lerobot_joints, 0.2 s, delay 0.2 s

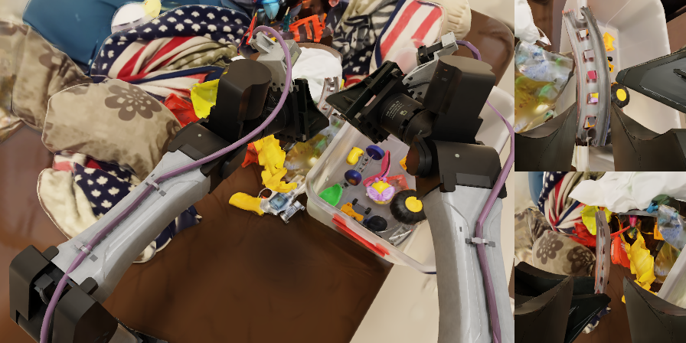R joints 10 112 112 -31 -29 40, 507 -38 287, 65 61 -45, 10 -66 -75, 49. L joints -18 103 88 -7 19 -31, 486 -2 257, 74 -58 -34, -31 -75 59, 29. Camera 145 2 770, 38 12 -92, 29 -96 -1
{"right_j1.pos": 9.9, "right_j2.pos": 112.4, "right_j3.pos": 112.5, "right_j4.pos": -31.4, "right_j5.pos": -29.4, "right_j6.pos": 40.0, "right_grip.pos": 56, "left_j1.pos": -17.8, "left_j2.pos": 102.8, "left_j3.pos": 88.4, "left_j4.pos": -6.7, "left_j5.pos": 19.1, "left_j6.pos": -31.5, "left_grip.pos": 34}

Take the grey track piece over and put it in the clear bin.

{"right_j1.pos": 11.4, "right_j2.pos": 118.8, "right_j3.pos": 117.1, "right_j4.pos": -29.6, "right_j5.pos": -29.0, "right_j6.pos": 40.3, "right_grip.pos": 46, "left_j1.pos": -17.8, "left_j2.pos": 102.7, "left_j3.pos": 88.4, "left_j4.pos": -6.7, "left_j5.pos": 19.1, "left_j6.pos": -31.5, "left_grip.pos": 0}
